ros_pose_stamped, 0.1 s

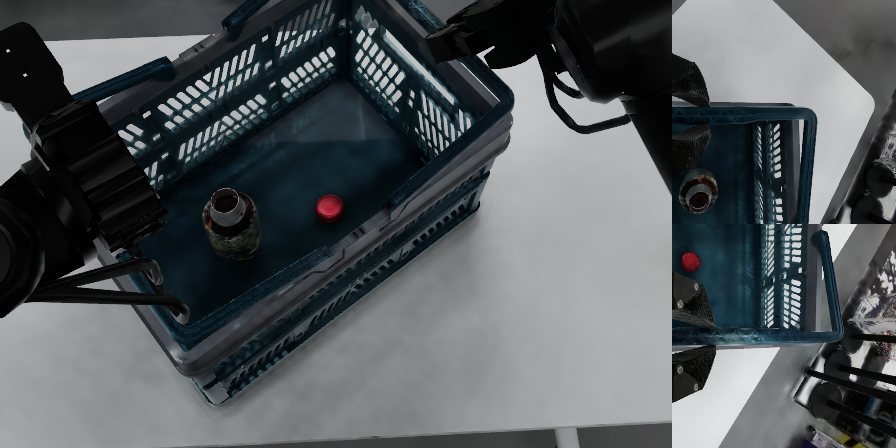R 655 -128 298, 51 30 -81, 57 -82 6, 18. L 475 230 295, 35 31 -88, 57 -82 -6, 19. Camera 155 15 976, 39 -2 -92, -5 -100 0
right_pose: {position: {x: 0.6553, y: -0.1281, z: 0.2976}, orientation: {x: -0.905, y: -0.290, z: -0.304, w: 0.066}}
right_gripper: {position: 0.0185}
left_pose: {position: {x: 0.4748, y: 0.2304, z: 0.2946}, orientation: {x: -0.928, y: -0.286, z: -0.218, w: 0.101}}
left_gripper: {position: 0.0188}

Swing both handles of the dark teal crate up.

right_pose: {position: {x: 0.6551, y: -0.1262, z: 0.2984}, orientation: {x: -0.904, y: -0.291, z: -0.305, w: 0.069}}
right_gripper: {position: 0.0110}
left_pose: {position: {x: 0.4770, y: 0.2287, z: 0.2970}, orientation: {x: -0.927, y: -0.286, z: -0.222, w: 0.098}}
left_gripper: {position: 0.0115}
